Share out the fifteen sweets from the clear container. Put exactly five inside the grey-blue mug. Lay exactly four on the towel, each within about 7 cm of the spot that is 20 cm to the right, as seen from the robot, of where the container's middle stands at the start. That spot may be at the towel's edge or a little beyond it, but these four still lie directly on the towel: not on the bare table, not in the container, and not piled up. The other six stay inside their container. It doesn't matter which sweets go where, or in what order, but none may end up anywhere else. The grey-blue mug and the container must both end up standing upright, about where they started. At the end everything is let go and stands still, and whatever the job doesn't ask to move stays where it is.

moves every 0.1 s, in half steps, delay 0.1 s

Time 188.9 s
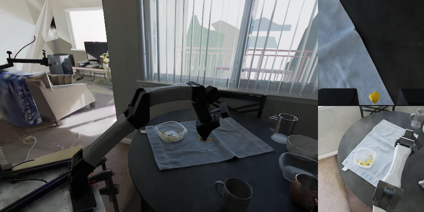C523 R555611413545589494476505403011

R509438408498486496500
R509436410498484496500
R505434408498484494500
R505434408498484494500
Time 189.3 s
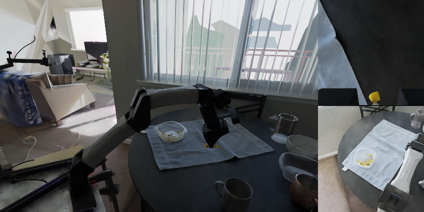C523 R558610399543590493479503402011

R503432408498484494500
R503432410498486492500
R499432410498486492500
R499428410499484490500
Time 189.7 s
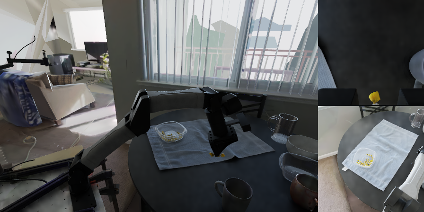C523 R559610384541591494482501402011

R495426410499484490500
R491430409499484490500
R489438437498486492500
R487442443498488492500
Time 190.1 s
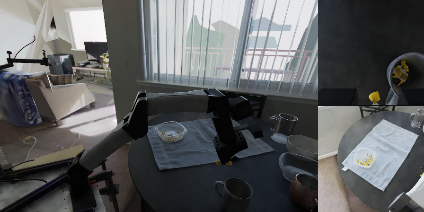C523 R560607370541591494486500401011

R489444451498488492500
R489442451498488492500
R488442459499490490500
R488440459499492490500
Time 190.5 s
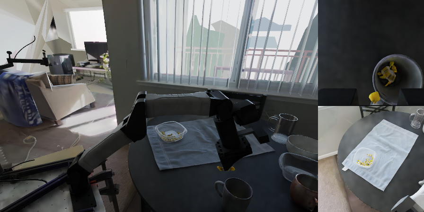C523 R560607364540592495489500401011

R490440465499492488500
R490440469499492488500
R489442471499492490500
R493442472499494488500
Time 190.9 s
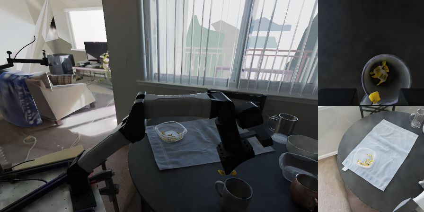C523 R559606359540592496491499400011

R493442472501494488500
R493442474499494488500
R493442476499494488500
R493442482499496488500
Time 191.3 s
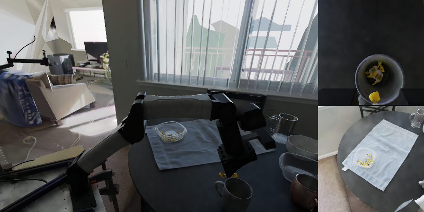C523 R559606355540592496492499400011

R493442488499496488500
R493442490501496488500
R495442490501496488500
R495442490501496488500
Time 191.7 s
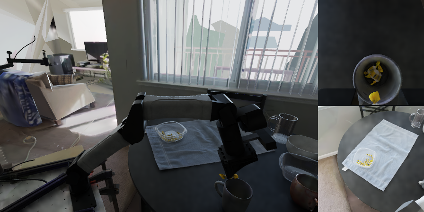C523 R559606355540592497493499400011

R493442490499498488500
R495444490499498488500
R496454494499498490500
R498478498
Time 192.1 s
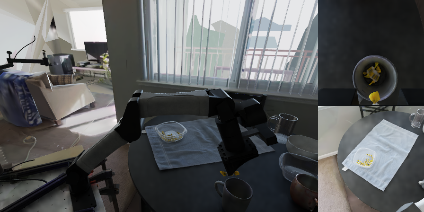C523 R558600354543590497494499400011

hold
R500518502
R502518502
R502516502
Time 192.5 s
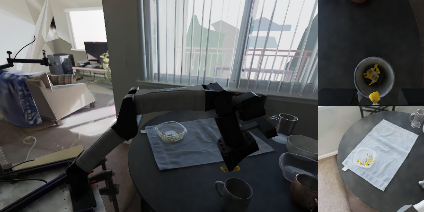C523 R558597353546589497494499400011

R502514500
R502514500
R504512500
R504512500
R504512500
R504512500
R524530499500500498500
R546548500500500494500
R564564499501500490500
R576568500499500488500
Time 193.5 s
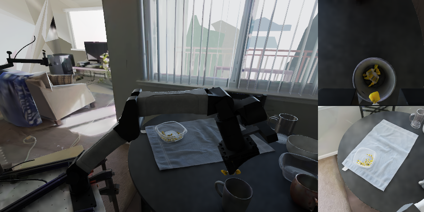C523 R560602353544590497494499400011

R572566500499500486500
R568558502499500486500
R554528501499500486500
R542526502501500488500
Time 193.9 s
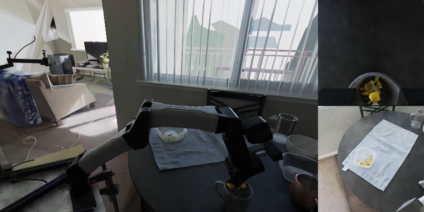C523 R566616353543590497494499400011

R534524502501500490500
R530516504500500492500
R522526503
R516534505500500500500
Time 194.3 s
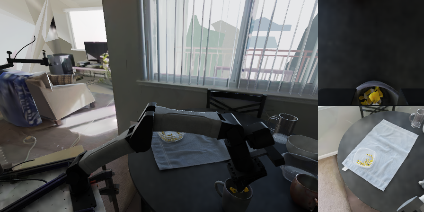C523 R569619353545589497494499400011

R514528505
R514520505
R514514505500500498500
R512514505
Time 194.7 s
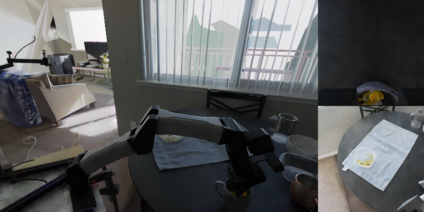C523 R569624353542591497494499400011

R510518505
R510516505500500500500
R510518505
R510512505
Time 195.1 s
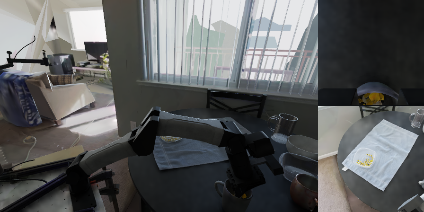C523 R569627353541591497494499400011

R508506504
R508500504
R508500504
R508500504
R510498505
R508498504
